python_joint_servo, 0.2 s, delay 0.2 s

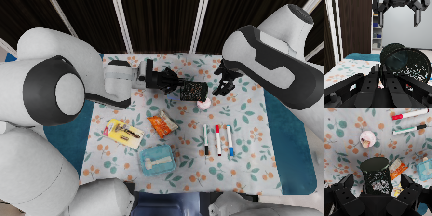R joints 10 -11 -2 -138 23 124 46, 448 -120 264, -5 33 -94, -99 10 9, 85. L joints 22 26 -24 -132 -87 106 108, 486 0 180, 7 -99 -10, -100 -7 6, 5. Camera 98 36 890, 35 5 -94, 11 -99 -2
right.servo_j([0.180, -0.187, -0.040, -2.406, 0.401, 2.170, 0.806])
right.gripper.move(0.085)
left.servo_j([0.391, 0.460, -0.424, -2.307, -1.511, 1.852, 1.886])
left.gripper.move(0.005)

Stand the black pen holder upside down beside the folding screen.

right.servo_j([0.207, -0.162, -0.077, -2.360, 0.524, 2.143, 0.566])
left.servo_j([0.426, 0.448, -0.452, -2.306, -1.551, 1.809, 1.934])
left.gripper.move(0.000)
